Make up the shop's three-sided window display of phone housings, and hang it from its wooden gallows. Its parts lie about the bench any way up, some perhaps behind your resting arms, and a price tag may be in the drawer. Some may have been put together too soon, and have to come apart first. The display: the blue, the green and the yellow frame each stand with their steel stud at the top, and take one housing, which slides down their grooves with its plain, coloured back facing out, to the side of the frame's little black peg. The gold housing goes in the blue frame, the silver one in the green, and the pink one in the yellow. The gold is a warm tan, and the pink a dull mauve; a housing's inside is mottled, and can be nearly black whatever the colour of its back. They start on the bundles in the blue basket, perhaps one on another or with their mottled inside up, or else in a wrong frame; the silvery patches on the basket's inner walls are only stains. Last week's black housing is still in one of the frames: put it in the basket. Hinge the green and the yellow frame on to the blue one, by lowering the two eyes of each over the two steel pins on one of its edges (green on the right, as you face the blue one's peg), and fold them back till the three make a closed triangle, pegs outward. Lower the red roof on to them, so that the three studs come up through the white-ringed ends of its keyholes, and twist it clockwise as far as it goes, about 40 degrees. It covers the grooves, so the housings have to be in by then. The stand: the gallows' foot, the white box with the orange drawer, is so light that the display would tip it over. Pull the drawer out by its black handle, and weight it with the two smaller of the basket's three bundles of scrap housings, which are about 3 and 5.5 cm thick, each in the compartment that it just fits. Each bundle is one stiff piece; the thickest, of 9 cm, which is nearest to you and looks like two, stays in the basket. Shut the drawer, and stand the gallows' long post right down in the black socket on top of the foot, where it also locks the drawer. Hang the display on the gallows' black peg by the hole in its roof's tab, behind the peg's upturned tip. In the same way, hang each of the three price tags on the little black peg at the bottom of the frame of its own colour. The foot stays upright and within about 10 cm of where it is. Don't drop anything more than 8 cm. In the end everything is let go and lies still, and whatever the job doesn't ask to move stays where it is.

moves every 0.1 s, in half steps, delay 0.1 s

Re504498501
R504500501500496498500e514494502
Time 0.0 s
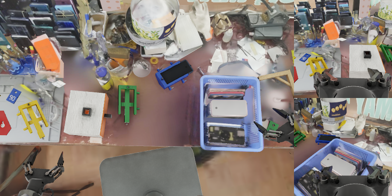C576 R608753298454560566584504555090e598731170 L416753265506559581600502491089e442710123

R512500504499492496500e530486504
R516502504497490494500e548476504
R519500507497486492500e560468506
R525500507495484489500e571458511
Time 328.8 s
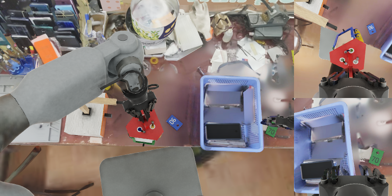C576 R618767291477597511595524482053e644629217 L500713281514592464593499536010e422614257

R563498498482526482500e489482541
R559506500482526484500e487484553
R565514494480526481500
R545540496486518486500
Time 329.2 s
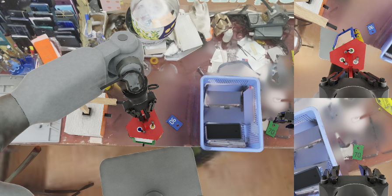C576 R631767290491600501591509461053e642628225 L500713281514592464593499536010e422614257

R518566498493508493500
R505574495494504497500e514552532
R502548496e505528527
R502538496
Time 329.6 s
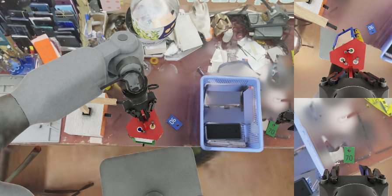C576 R636778289496600496589502454053e644636231 L500713281514592464593499536010e422614257

R502538498
R498540498
R498532498
R500524500e501514510
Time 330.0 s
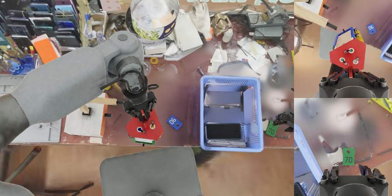C576 R636785289496600496589502454053e646641233 L500713281514592464593499536010e422614257

R500520500e498508512
R502516498
R502514498
R502512500
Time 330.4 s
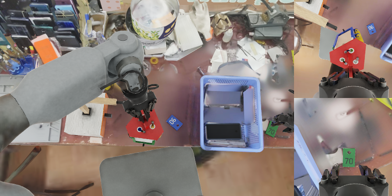C576 R636789289496600496589501454053e646644234 L500713281514592464593499536010e422614257

R500512500
R500512500
R502510500
R502506500
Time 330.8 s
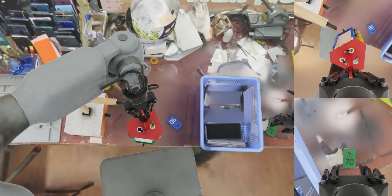C576 R636791289496600496589502454053e646646234 L500713281514592464593499536010e422614257

hold
hold
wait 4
R500518498500504500500
R500532498
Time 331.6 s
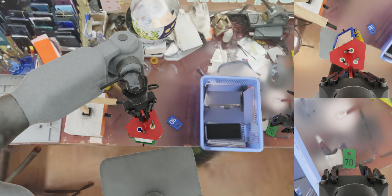C576 R636792289496600496589501454053e647648234 L500713281514592464593499536010e422614257

R497536496500504502500
R496528498
R498522498500504500500
R498516498
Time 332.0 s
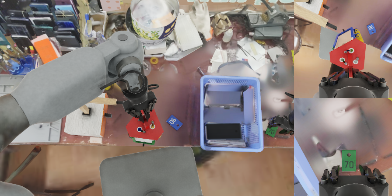C576 R636798289496600496588501452053e648653234 L500713281514592464593499536010e422614257

R496514499
R500512500
R500512500
R498512500
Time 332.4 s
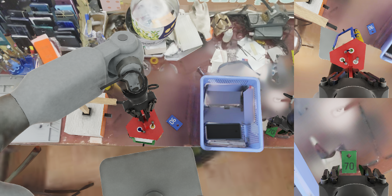C576 R636801289496600496587501451053e648656233 L500713281514592464593499536010e422614257

R498510500
R498510500
R500506500
hold
